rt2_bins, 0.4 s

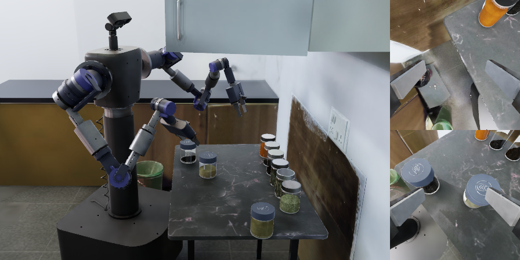R 358 -31 177, 26 63 -74, 92 -38 0, 90. L 493 477 185, 38 -4 -92, -9 -100 0, 89. Camera 989 -1673 873, -33 88 -34, 94 35 0

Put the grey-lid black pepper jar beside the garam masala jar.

0 77 181 117 112 134 134 0 128 128 128 128 128 128 0
